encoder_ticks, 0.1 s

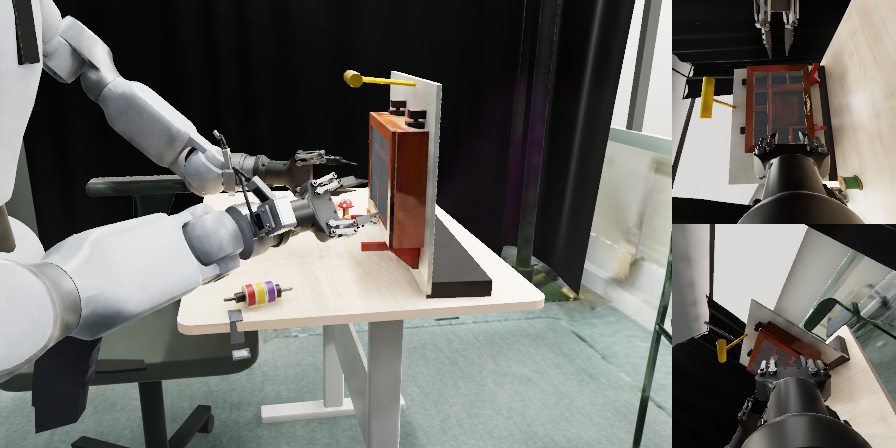R joints -40 72 -36 91 84 28 6, 540 146 168, 85 52 3, 29 -44 -85, 53. L joints 60 -22 13 -87 28 -1 -40, 551 367 152, 95 -32 -2, -1 1 -100, 51. Camera 350 -734 406, 15 94 -30, 99 -15 0
1596,2870,1642,3079,3005,2371,2114,53,2726,1800,2192,1064,2370,2031,1588,51

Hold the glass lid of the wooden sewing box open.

1660,2812,1586,3065,2814,2305,2179,38,2727,1727,2209,1043,2403,2122,1617,34
